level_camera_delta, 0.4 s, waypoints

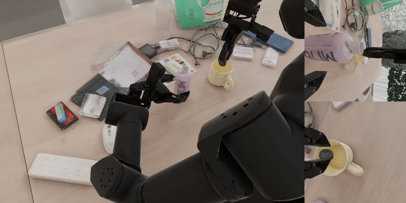R 303 672 721, 0 100 2, -63 2 -77, 29. L 125 706 610, 77 35 53, 57 -1 -82, 97. Camera 786, 0 80 60, 100 0 0

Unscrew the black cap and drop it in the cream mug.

R500542493497501500471 L449473467502499500501
